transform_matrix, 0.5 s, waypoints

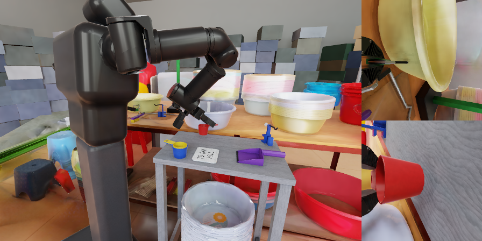R 497 -170 74, 72 -32 -62, 41 91 0, 31. L 436 523 53, 94 12 -31, 13 -99 0, 9. Camera -275 -706 360, 68 68 -28, 71 -71 0
right matrix: -0.566 0.405 0.718 0.497 0.252 0.914 -0.318 -0.170 -0.785 0.001 -0.619 0.074; gripper: 0.031
left matrix: 0.306 0.127 0.944 0.436 0.039 -0.992 0.121 0.523 0.951 0.000 -0.308 0.053; gripper: 0.009

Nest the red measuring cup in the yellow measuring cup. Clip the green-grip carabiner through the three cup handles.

right matrix: -0.605 -0.154 0.781 0.439 -0.073 0.988 0.138 -0.164 -0.793 0.027 -0.609 0.089; gripper: 0.000
left matrix: 0.305 0.127 0.944 0.436 0.039 -0.992 0.121 0.523 0.952 0.000 -0.308 0.058; gripper: 0.000
